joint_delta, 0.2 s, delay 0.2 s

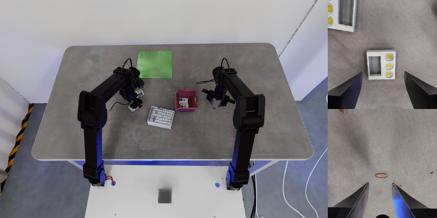R joints 7 120 94 -64 1 32, 395 -257 41, -1 -1 -100, -43 -90 1, 31. L joints -16 121 96 -65 0 31, 387 188 43, -2 1 -100, -75 -66 1, 55. Camera -158 -19 968, 49 3 -87, 3 -100 -2

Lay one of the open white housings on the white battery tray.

R500500500500500500499 L501515463557501501501
